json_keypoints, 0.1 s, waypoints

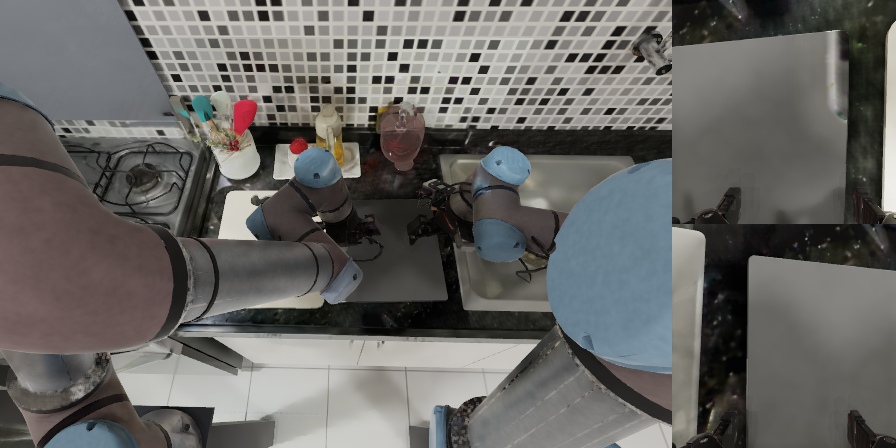R 452 -208 35, -1 24 -97, -3 97 24, 87. L 447 -22 38, 1 -24 -97, -3 97 -24, 88. Camera 72 1 806, 49 2 -87, 2 -100 -1
{"right": {"points": [453.0, -236.7, 151.0, 453.3, -259.7, 21.6, 450.4, -155.8, 47.5]}, "left": {"points": [446.1, 6.6, 154.1, 445.6, 30.1, 24.7, 448.8, -74.3, 50.4]}}

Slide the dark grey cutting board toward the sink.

{"right": {"points": [453.4, -235.2, 145.4, 453.2, -258.7, 16.2, 450.6, -154.9, 41.5]}, "left": {"points": [446.2, 8.5, 148.1, 445.6, 32.1, 18.8, 448.9, -72.3, 44.4]}}
